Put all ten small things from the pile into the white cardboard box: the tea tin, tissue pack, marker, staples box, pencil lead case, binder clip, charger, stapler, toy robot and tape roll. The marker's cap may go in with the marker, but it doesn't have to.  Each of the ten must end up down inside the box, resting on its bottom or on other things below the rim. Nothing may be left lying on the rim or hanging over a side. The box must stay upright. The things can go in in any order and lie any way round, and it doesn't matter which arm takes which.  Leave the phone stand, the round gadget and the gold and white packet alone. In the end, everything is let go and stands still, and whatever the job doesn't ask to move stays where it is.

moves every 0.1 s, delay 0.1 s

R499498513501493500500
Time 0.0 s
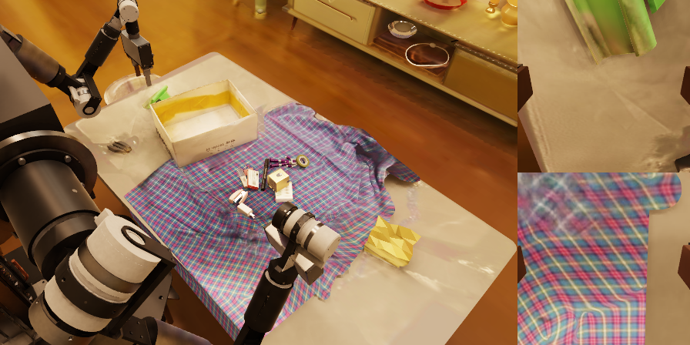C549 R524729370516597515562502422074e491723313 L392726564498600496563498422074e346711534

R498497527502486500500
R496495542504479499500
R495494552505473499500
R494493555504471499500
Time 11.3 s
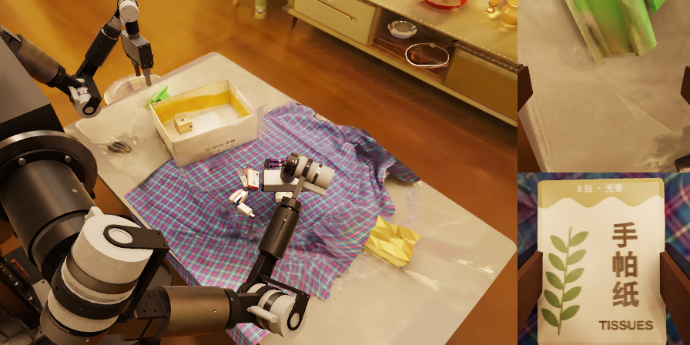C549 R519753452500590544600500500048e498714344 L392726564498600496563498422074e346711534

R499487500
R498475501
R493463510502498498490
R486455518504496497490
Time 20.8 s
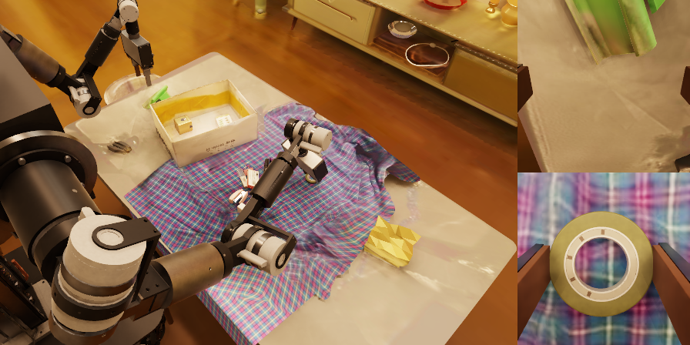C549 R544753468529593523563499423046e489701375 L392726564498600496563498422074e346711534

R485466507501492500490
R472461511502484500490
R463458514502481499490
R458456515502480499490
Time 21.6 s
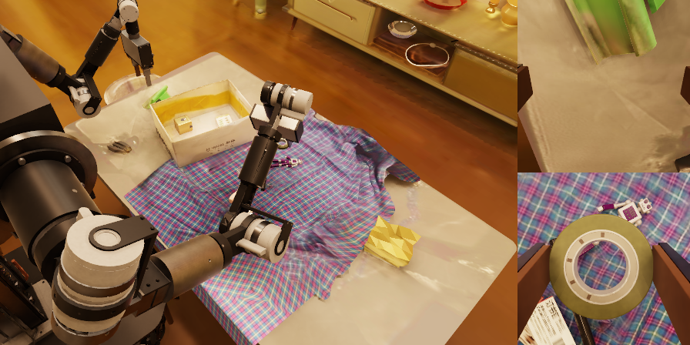C549 R512719479513591539594502466047e486697381 L392726564498600496563498422074e346711534

R442482521502478499490e480496516
R439489522502478499490
R438494521502478499490
R438498521502478500490
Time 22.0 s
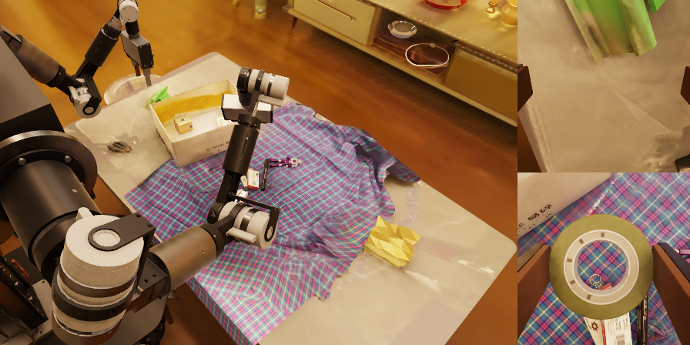C549 R487713488500590544600501499047e478695387 L392726564498600496563498422074e346711534

R438500521501479500490
R438500521501479499490
R438503521502478499490
R440507521502477500490
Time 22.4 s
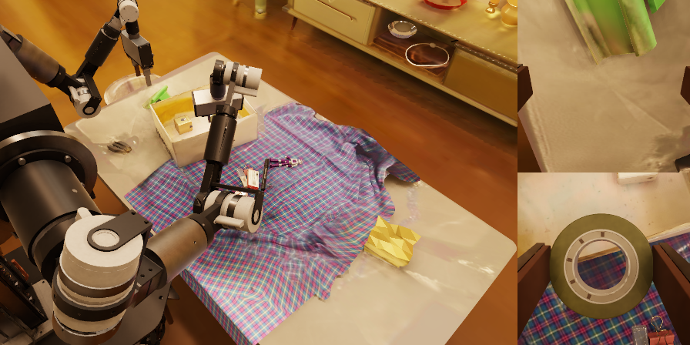C549 R460714497486589544595499531047e470693393 L392726564498600496563498422074e346711534

R451525522501484500490e485495509
R462542523501492500490e484501505
R477554519500496500490
R486560516
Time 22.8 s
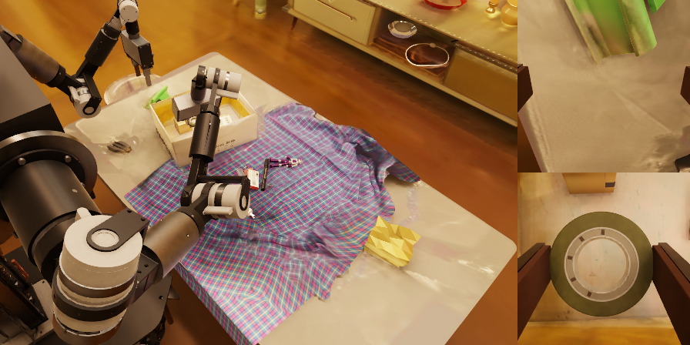C549 R444730507479588543589499546046e463692396 L392726564498600496563498422074e346711534

R491553513
R492543510
R496531507
R499523505
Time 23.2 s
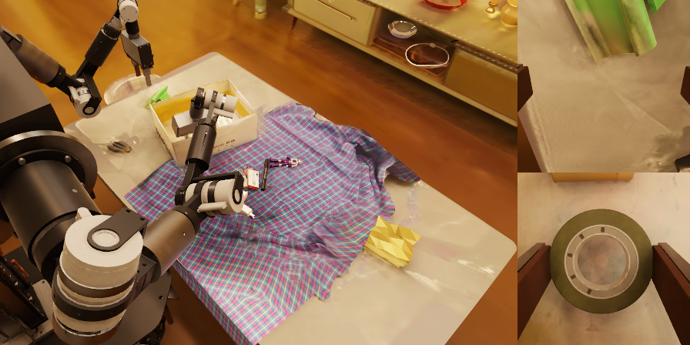C549 R440749512478588543588499547046e461692396 L392726564498600496563498422074e346711534

R499511503500500499514
R501503500499500499512
R500500500500500500508
hold
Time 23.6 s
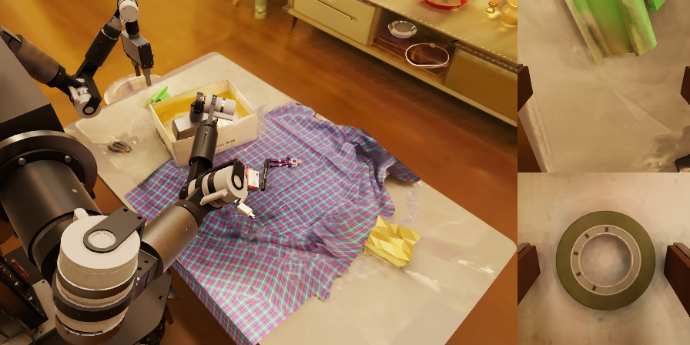C549 R440752513479588542588499547059e464690397 L392726564498600496563498422074e346711534

hold
hold
hold
hold
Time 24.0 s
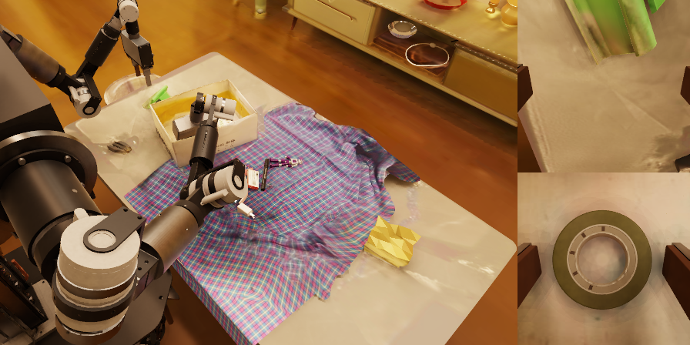C549 R440752513479588543588499547059e465690397 L392726564498600496563498422074e346711534

R502488497
R504477493
R507463490500500500469
R508452487500500500469
R511446485501500500487
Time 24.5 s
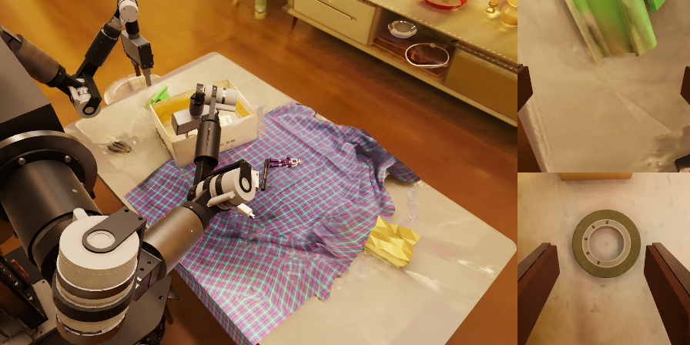C549 R442737508478588542588499547032e471689395 L392726564498600496563498422074e346711534

R514444483e515494498
R528455478500505500500e516501492
R539466474500511500500
R549483472499515500500
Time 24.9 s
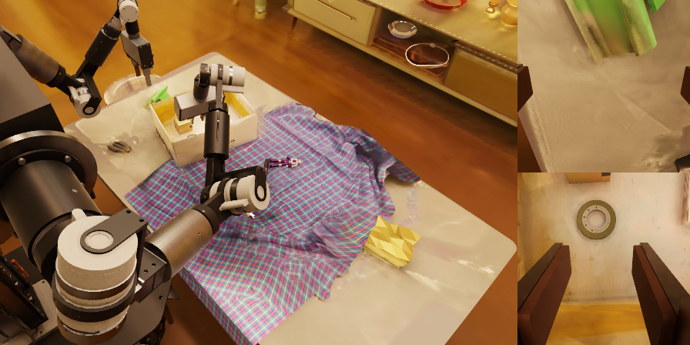C549 R451719500481588543591499542029e478689393 L392726564498600496563498422074e346711534

R554495472499516500500
R554502471499516500500
R555505471499516499500e512519476
R554508471499516499500e507520476
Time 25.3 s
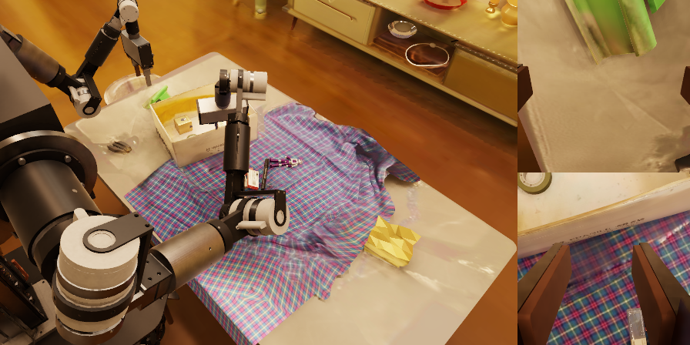C549 R473716488492589545598500519029e489693383 L392726564498600496563498422074e346711534

R552510471499516501500
R551512472499514500500
R548513474499513500500
R537511479499511500500e502512484
